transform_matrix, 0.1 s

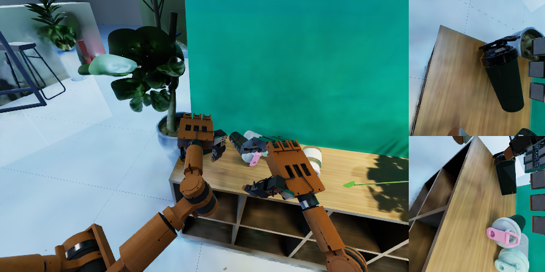R 457 -159 447, 11 41 -91, -84 52 13, 100, tips -130 -35 145, -205 -149 122, -184 -181 119, -157 -206 107. L 604 -4 424, -14 -4 -99, 68 72 -12, 108, tips -132 42 141, -201 166 116, -176 195 115, -147 220 103. Base. Camera 82 1 935, 77 0 -63, 0 -100 0
right matrix: -0.529 -0.842 0.112 0.457 -0.748 0.524 0.406 -0.159 -0.401 0.131 -0.907 0.447; gripper: 0.100; thumb: -0.130 -0.035 0.145; index: -0.205 -0.149 0.122; middle: -0.184 -0.181 0.119; ring: -0.157 -0.206 0.107
left matrix: -0.719 0.681 -0.140 0.604 0.691 0.722 -0.037 -0.004 0.076 -0.124 -0.989 0.424; gripper: 0.108; thumb: -0.132 0.042 0.141; index: -0.201 0.166 0.116; middle: -0.176 0.195 0.115; ring: -0.147 0.220 0.103
base: 0.000 0.000 0.000

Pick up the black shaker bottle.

right matrix: -0.528 -0.842 0.111 0.457 -0.749 0.524 0.405 -0.158 -0.399 0.130 -0.907 0.447; gripper: 0.099; thumb: -0.130 -0.034 0.145; index: -0.204 -0.148 0.123; middle: -0.185 -0.182 0.119; ring: -0.156 -0.206 0.107
left matrix: -0.719 0.680 -0.140 0.604 0.691 0.722 -0.039 -0.004 0.075 -0.125 -0.989 0.424; gripper: 0.109; index: -0.202 0.166 0.116; middle: -0.176 0.196 0.114
base: 0.009 0.002 0.004
